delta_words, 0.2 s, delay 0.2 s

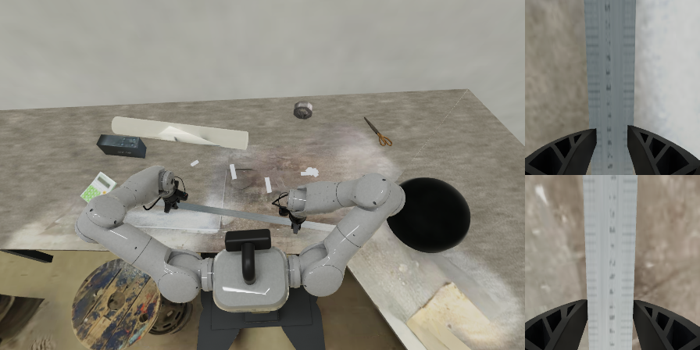R 129 1243 400, 0 100 1, 17 -1 99, 31. L -418 1244 490, -1 100 0, -16 0 -99, 31. Camera 1257, -2 89 46, 100 2 0

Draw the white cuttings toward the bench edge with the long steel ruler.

R up 4 tipaway 0 close 31 L up 3 away 1 ccw 1 close 31
